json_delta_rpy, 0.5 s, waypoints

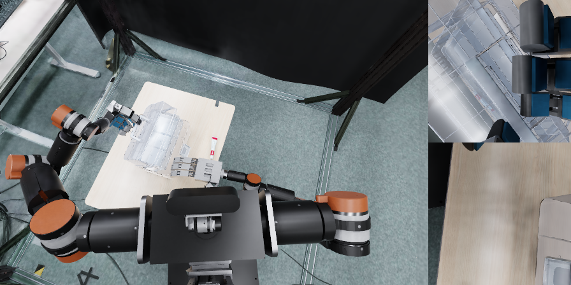R 209 58 84, -3 15 -99, -73 -68 -8, 142, tips -101 -34 149, -163 -200 127, -139 -225 120, -109 -242 119. L 470 318 238, -38 -76 -53, 26 46 -85, 0, tips -101 72 132, -86 93 120, -47 85 85, -23 100 74. Camera -9 -26 1222, 35 -1 -94, -4 -100 -1

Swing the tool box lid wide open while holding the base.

{"right": {"position": {"x": -0.1, "y": 0.1, "z": 0.0}, "thumb": {"thumb_x": 0.5, "thumb_y": 0.5, "thumb_z": 0.1}, "index": {"index_x": 0.6, "index_y": 0.8, "index_z": 0.6}, "middle": {"middle_x": 0.5, "middle_y": 0.7, "middle_z": 0.6}, "ring": {"ring_x": -0.1, "ring_y": -0.1, "ring_z": -0.1}}, "left": {"position": {"x": 8.0, "y": 24.8, "z": -4.7}, "rotation": {"roll": -10.1, "pitch": 3.4, "yaw": -0.1}, "thumb": {"thumb_x": -0.1, "thumb_y": 0.2, "thumb_z": -0.1}, "index": {"index_x": 0.1, "index_y": -0.2, "index_z": -0.2}, "middle": {"middle_x": -0.1, "middle_y": 0.1, "middle_z": 0.2}, "ring": {"ring_x": 0.0, "ring_y": 0.1, "ring_z": 0.3}}}
